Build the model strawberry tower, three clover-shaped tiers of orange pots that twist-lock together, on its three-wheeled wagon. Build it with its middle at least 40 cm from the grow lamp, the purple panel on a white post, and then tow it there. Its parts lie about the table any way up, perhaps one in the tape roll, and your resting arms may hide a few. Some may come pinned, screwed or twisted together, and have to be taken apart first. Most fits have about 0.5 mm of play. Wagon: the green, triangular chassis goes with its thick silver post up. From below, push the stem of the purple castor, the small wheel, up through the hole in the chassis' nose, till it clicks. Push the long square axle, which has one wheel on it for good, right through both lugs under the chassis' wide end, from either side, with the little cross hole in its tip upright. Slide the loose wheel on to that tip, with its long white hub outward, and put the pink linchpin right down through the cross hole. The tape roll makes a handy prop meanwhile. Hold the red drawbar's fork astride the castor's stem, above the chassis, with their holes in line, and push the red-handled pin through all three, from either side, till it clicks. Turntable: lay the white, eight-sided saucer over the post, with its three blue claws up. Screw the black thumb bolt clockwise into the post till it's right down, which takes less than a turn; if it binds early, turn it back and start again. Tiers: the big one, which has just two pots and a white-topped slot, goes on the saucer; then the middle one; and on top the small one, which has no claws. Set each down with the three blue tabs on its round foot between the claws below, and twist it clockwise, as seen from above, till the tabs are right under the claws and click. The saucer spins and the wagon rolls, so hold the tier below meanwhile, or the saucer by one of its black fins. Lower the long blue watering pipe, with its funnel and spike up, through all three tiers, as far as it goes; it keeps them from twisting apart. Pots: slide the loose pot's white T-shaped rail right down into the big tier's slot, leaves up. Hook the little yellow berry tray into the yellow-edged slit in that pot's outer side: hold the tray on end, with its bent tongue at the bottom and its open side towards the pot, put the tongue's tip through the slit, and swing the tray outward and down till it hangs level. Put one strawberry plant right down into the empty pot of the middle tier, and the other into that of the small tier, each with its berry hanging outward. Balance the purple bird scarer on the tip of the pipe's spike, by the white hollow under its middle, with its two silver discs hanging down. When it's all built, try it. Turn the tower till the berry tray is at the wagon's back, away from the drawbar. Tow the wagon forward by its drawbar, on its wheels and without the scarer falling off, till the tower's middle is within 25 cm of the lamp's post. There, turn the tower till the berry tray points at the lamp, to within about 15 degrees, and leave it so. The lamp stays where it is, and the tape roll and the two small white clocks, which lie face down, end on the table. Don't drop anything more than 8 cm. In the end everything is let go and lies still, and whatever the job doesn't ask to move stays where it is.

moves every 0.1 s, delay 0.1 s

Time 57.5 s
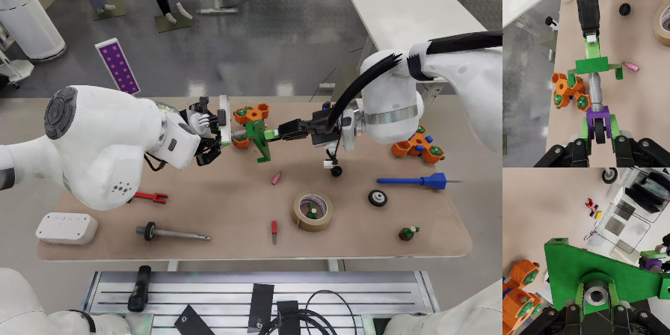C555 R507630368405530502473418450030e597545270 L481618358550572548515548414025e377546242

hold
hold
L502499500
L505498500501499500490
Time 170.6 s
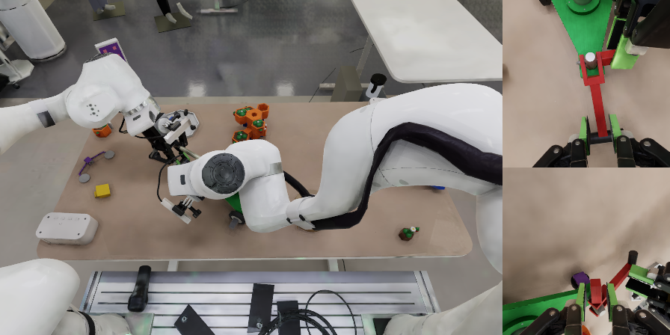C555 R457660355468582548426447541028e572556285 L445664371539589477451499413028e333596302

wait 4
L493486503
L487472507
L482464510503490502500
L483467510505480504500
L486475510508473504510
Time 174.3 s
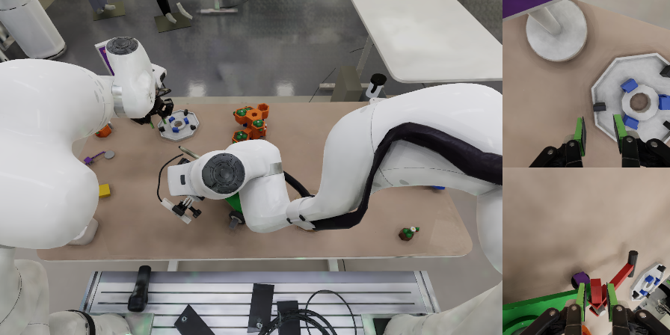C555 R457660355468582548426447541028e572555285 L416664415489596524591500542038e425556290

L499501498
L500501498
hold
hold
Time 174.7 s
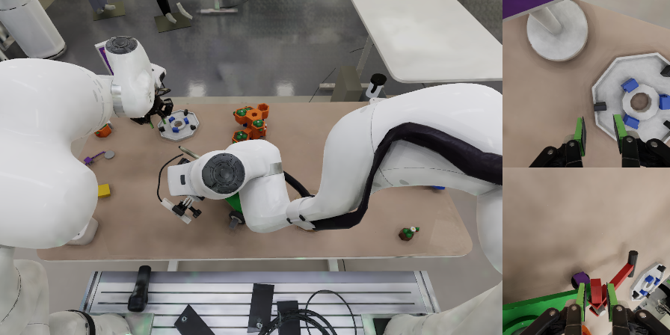C555 R457660355468582548426447541028e572555285 L416664414489597524591500542038e425556290

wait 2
L500507502
L500514504
L499512505
L500509505
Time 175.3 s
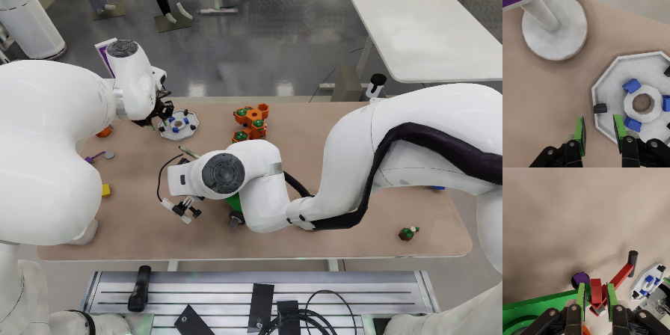C555 R457660355468582548426447541028e572555285 L416668415489597523591500542038e425557292

L500507504499500499500
L498510503
L499509504
L502504503
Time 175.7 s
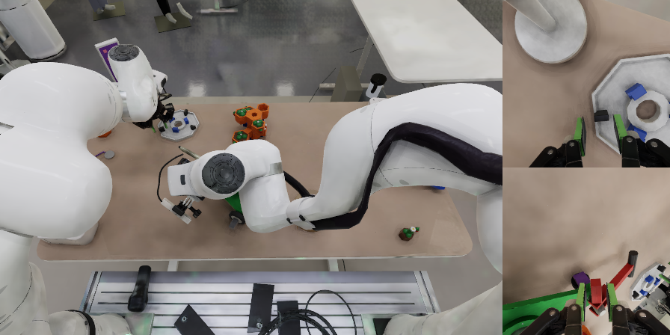C555 R457660355468582548426447541028e572555285 L416671416490597522591500542038e427559294

L500505503
L498506503
L498508503
L500506503
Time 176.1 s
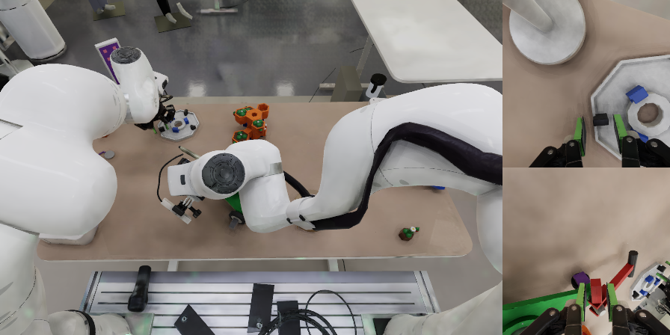C555 R457660355468582548426447541028e572555285 L415674416490597522591500542038e427560296

L500503502
hold
hold
hold
L500500501501500501462
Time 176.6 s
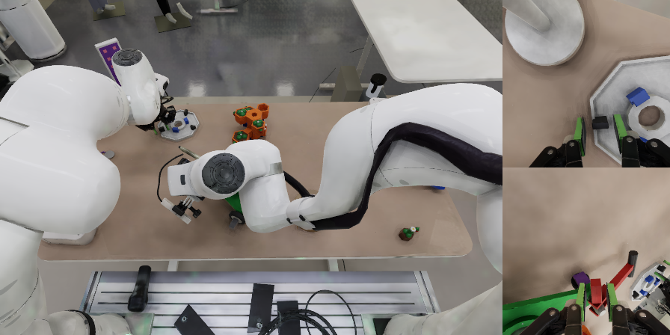C555 R457660355468582548426447541028e572555285 L416674417490597522591500542038e428560296

L500500501501500501462
L500500500500500500464
L499500500500500500474
L499499500500500500480
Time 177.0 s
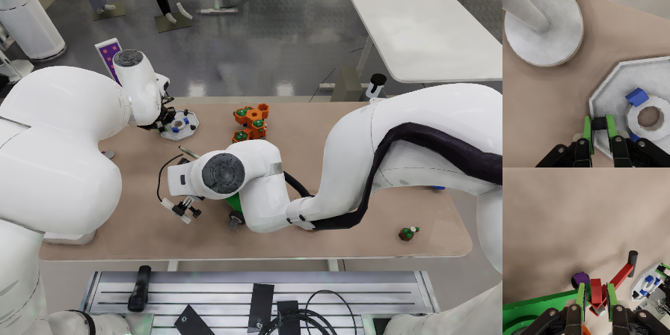C555 R457660355468582548426447541028e572555285 L415674417490597523591500542020e428560296

L500499500500500500480
L501499500500500500480
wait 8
R505487492 L500485500
R511473484 L500469500
R520465467 L507458494497511500490
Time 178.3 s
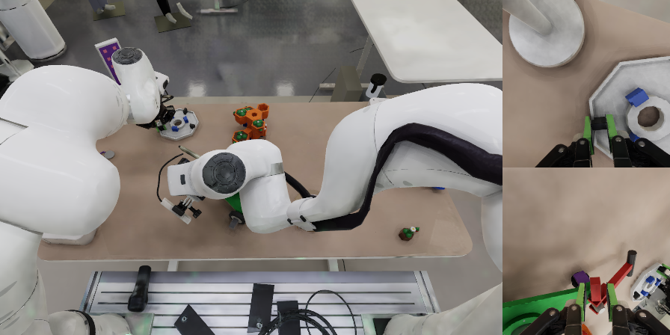C555 R459655353467581548426446541028e575553280 L416668417490597523591500542019e426558294

R526469456 L513459488494520501490
R539486454499500499500 L521467483493525501490
R550498460498500498500 L525472481493527502490
R559507471494500497500 L527481478493529501490
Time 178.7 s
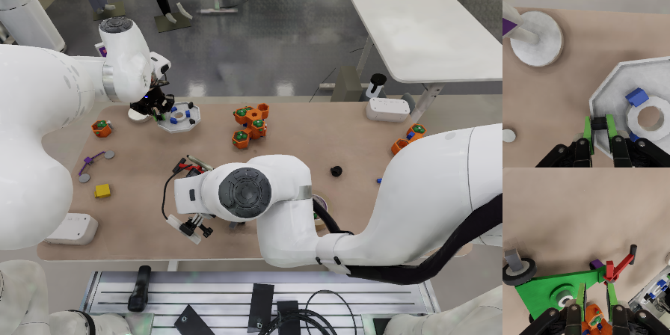C555 R473647335469582548425448542028e586546260 L423654411495598516600504508019e418552288

R561505478492500496500 L527483479493529500490
R562502484491500494500 L526486480493530499490
R563505483490499493500 L526488481494531499490
R561504486489499493500 L526492481495531499490
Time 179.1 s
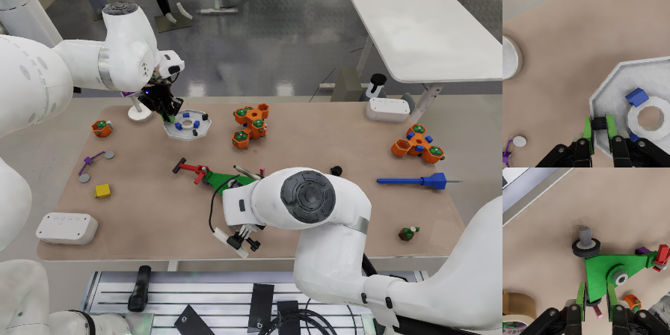C555 R499650327476590537422460547028e601545244 L434647402500600508593503464019e412549284

R561502488489500494500 L525493480495531499490
R562500493489500493500 L526494480495532498490
R562499497488499493500 L526496481495532498490
R561495507488499493500 L526499482496532497490
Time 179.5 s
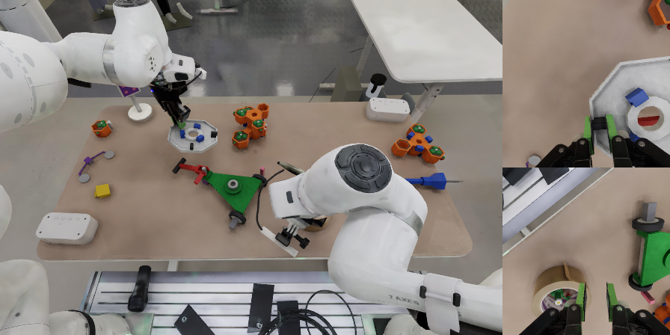C555 R525651324486596522419476553028e616548236 L444645393503600500566498425019e410548282

R559493512489500493500 L526499482496532497490
R558490521490500493500 L526499481496532496490
R556488526491500493500 L526499481496532496490
R554485532492500494500 L526500482497532495490
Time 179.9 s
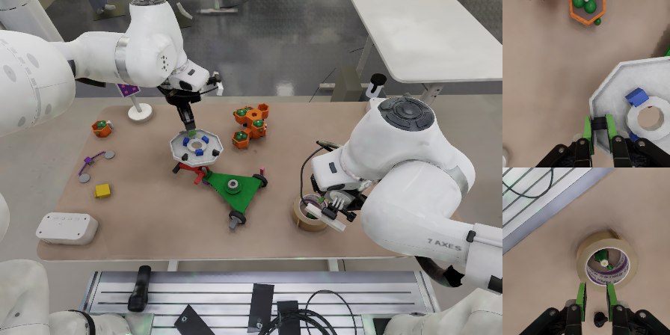C555 R550647331494600508417491555028e622549234 L454645385505600492524491403019e411548281

R553485535492499494500 L526500482497532495490
R547485540495499496500 L526500481498532495490
R541484543497500498500 L526500481498532495490
R526485541 L527501481498532495490
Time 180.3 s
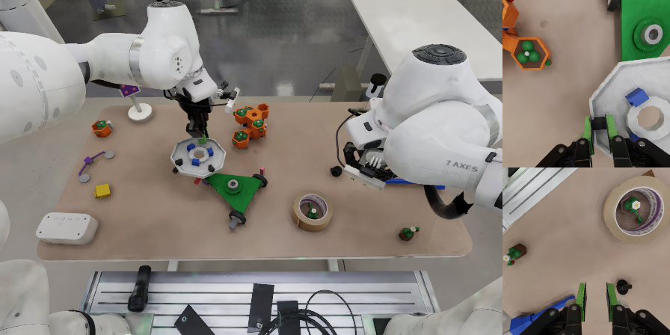C555 R569641346499600501417499555028e619547239 L465645377506599486476488404019e413548281

R517486538 L526500481497532494490
R504490531 L527501482498531494490
R499492524 L528501481498531494490
R497496512 L529501480499531495490
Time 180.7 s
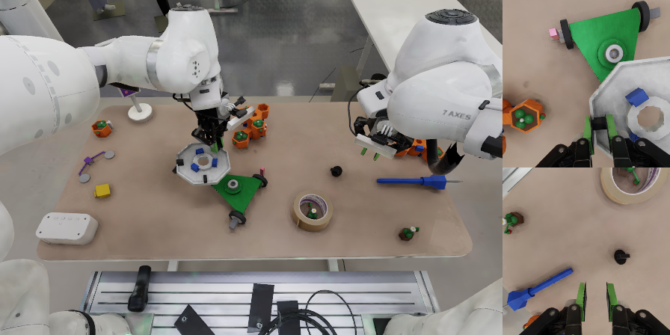C555 R574637359500600500417500555028e615545247 L475645368505598480434489426019e415549280

R499498504 L529500479498530495490e504502503
L530500479498530494490e505502503
L529500479498530494490
L531503478499527495490
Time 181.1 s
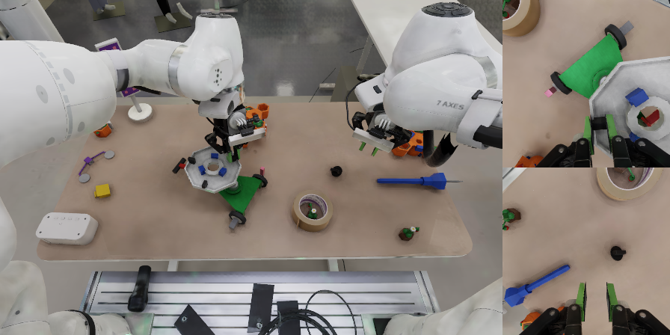C555 R574636360500600500417500555028e614545249 L486645359503597476407493463019e418549280

L533507476499525495490
L525515483499520495490
L518519489499516496490
L510522495499510497490
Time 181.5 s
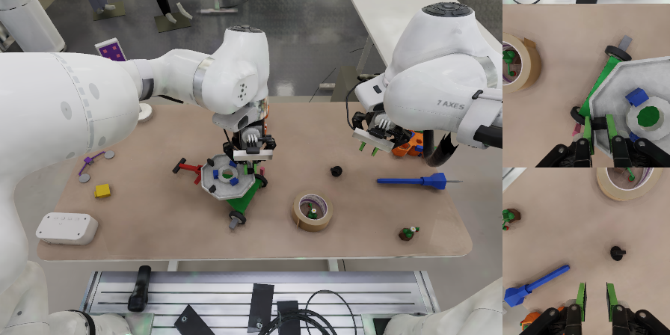C555 R573636359500600500417500555028e614545249 L496649351500597474400498493019e422550280

L506521497499506498490
L502511500500503499490
L501504500
L502499500
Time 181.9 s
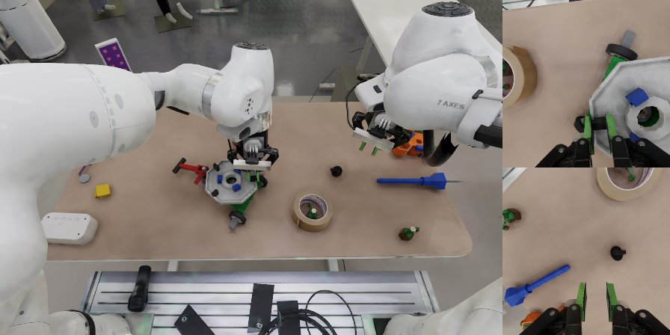C555 R574636360500600500417500555028e614545249 L498654351500597474400499498019e424552281

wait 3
L500502498500500499490
L500504497502500498490
L500506498502500498490
L500506498
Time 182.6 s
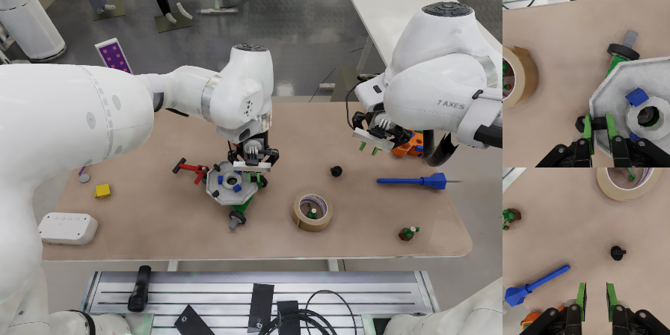C555 R574636360500600500417500555028e614545249 L498656350502597476400501498019e423551280

L501504500
L502501501
hold
hold
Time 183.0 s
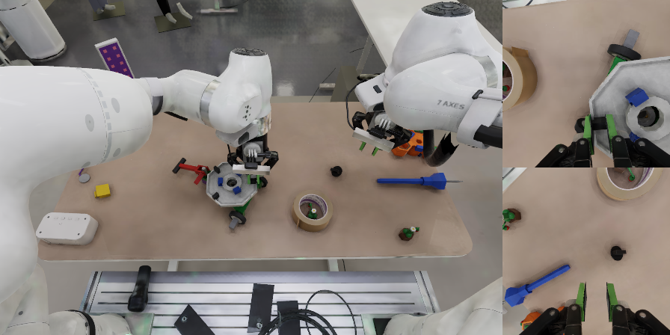C555 R574636360500600500417500555028e614545249 L498657350501597476400501498019e423551280

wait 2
L500503500
L500505500
L500508501
L501508500
L501508500
L501511501
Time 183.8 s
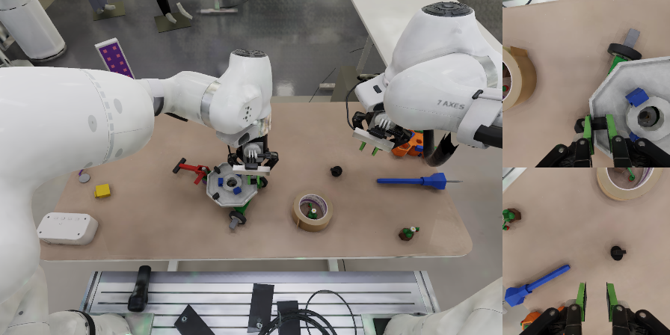C555 R574636360500600500417500555028e614545249 L498657350501597476400501498019e423551280

L500513501
L500512500
L500511500
L500510500
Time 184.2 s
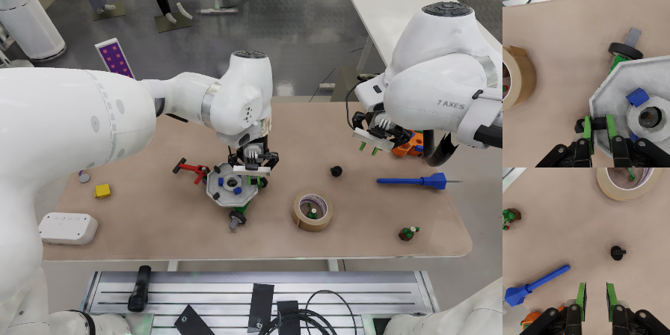C555 R574636360500600500417500555028e614545249 L498658350502597476400501498020e423551280

L500510500
L500510500
L500510500
L500510500
L500510500
L500510500
L500510500
L500510500
L500510500
L500510500
L500506500500500499490
L500502500499500498490
L500498500499500497490
L499493499498500497490
L500489498498500497490
L499489499498500497490
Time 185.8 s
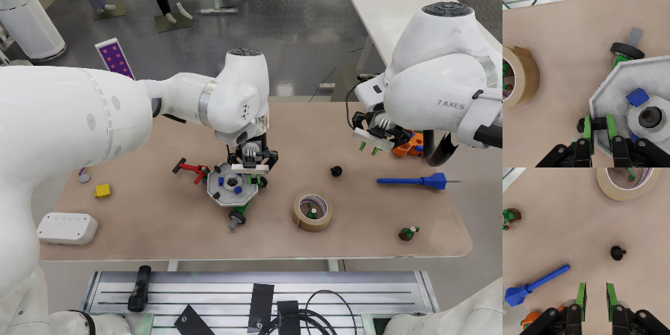C555 R574636360500600500417500555028e614545249 L498656350505596474400505498020e422551280

L500494500
hold
hold
hold
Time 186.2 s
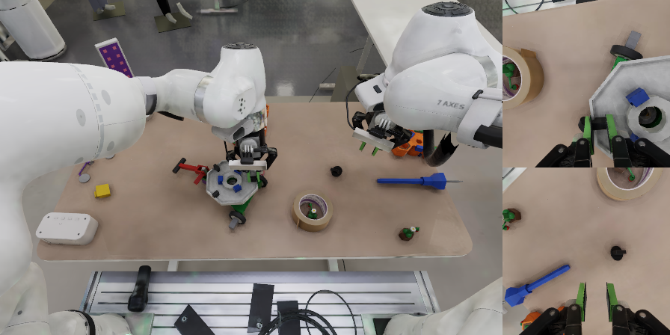C555 R574636360500600500417500555028e614545249 L498655350507596473400506498020e421550280

L500503500
L499506500501500499490
L499509501
L499505500
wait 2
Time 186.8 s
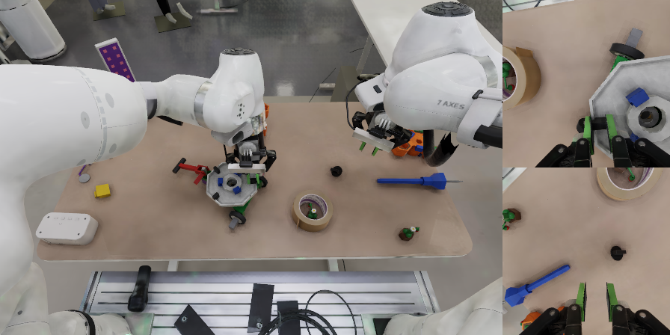C555 R574636360500600500417500555028e614545249 L498657350507596474400507498020e422551280

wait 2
L500502500
L501504500500500501490
L501507500
L501509500
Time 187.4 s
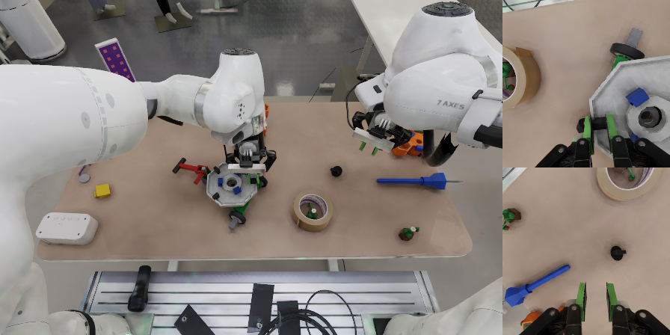C555 R574636360500600500417500555028e614545249 L498658350507596474400507498020e422551280

L500508500
L500506500
L500505500
L500505500
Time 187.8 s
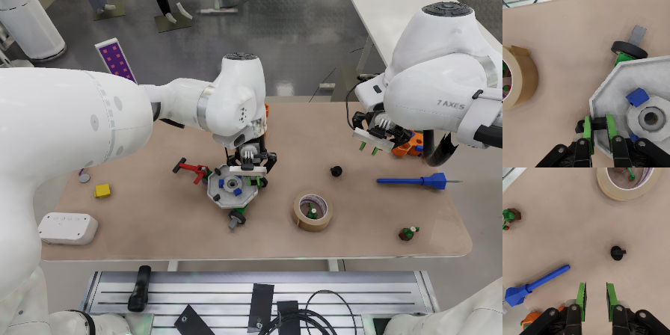C555 R574636360500600500417500555028e614545249 L498660350507596474400506498020e423551281

L500503500
hold
hold
L500501500500500500516
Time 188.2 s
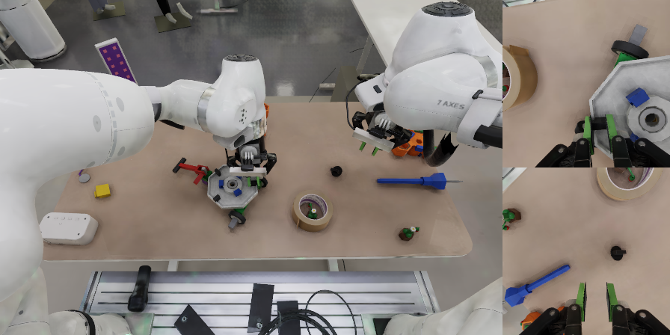C555 R574636360500600500417500555028e614545249 L498660350507596474400506498020e423551281

L500501500500500500516
L500501500500500500516
L500500501500500500509
hold
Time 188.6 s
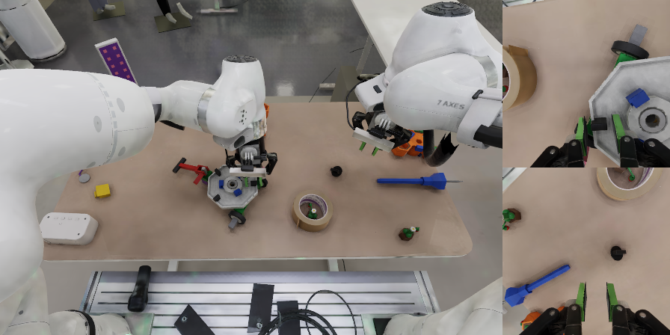C555 R574636360500600500417500555028e614545249 L498661350507596474400506498036e423551281

hold
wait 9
R509492500500502500500 L499485504
R518483500500503500500 L498470508
R533470499500507500500 L510464514499493497493
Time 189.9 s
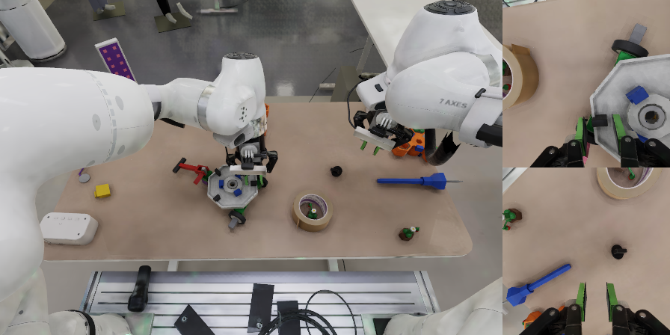C555 R577633360500600500418500558028e615546247 L498655352507596474400507498036e423552282

R540464498500510500500 L523471516497487493493
R542462499500512500500 L538493515495482489495
R539464499500512500500 L542506513495479488500
R533470500500510499500 L543512512495478486500
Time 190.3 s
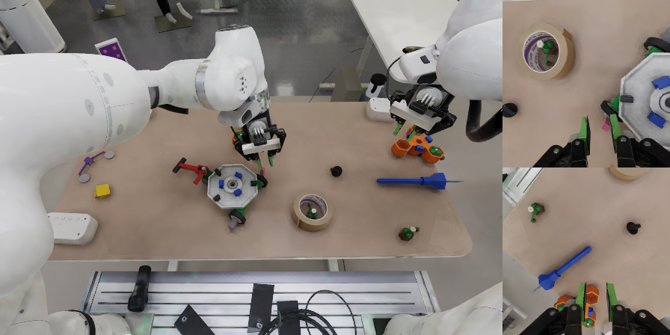C555 R593618359499600500429499570028e618547241 L511649358526592472406519473028e425553283

R528474499500508499500 L542511510495477486500
R520481499500505500500 L539510511494477486500
R516485500 L539512510495477486500
R509493500 L540513510495476486500
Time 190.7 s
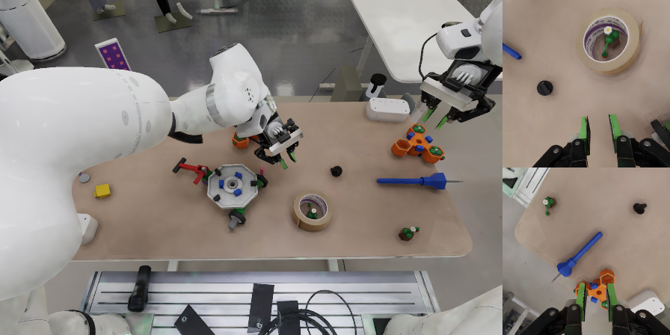C555 R603609358499600501435499576028e618547239 L528654362552582478425532441028e429556286

R503498500 L539513510495476486500
L539513509496479487500
L538514509496481488500
L534515508497485491500e514514511
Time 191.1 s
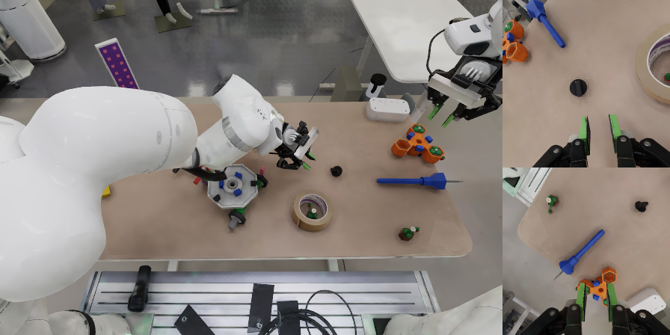C555 R604609358499600500435499576028e618547239 L544659365571570492454537419028e435560288

L530515506498488493500e513515512
L522513505499493496500
L518512502500497498500
L509507501
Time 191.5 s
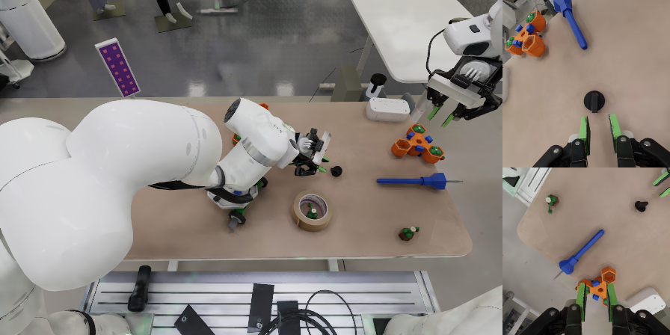C555 R604609358500600501435499576028e618547239 L554665366576565498466537414028e440565291

L503502502
L499498500
hold
hold
